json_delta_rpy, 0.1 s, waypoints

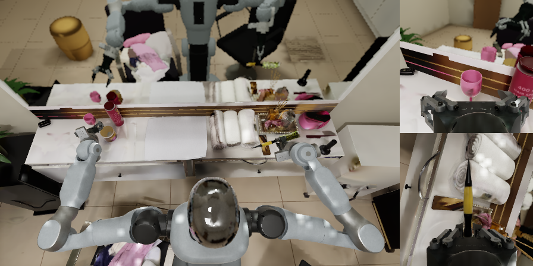R 412 -382 174, 61 2 -79, 76 27 59, 19. L 553 630 159, 79 37 -50, 42 -91 0, 101. Camera -102 38 1234, 48 -2 -88, -3 -100 0

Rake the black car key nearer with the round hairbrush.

{"right": {"position": {"x": 43.7, "y": 90.6, "z": 9.7}, "rotation": {"roll": 5.6, "pitch": -3.3, "yaw": 9.4}, "grip": 0.01}, "left": {"position": {"x": 0.3, "y": -0.1, "z": 0.1}, "rotation": {"roll": 0.1, "pitch": 0.3, "yaw": 0.2}, "grip": 1.00}}
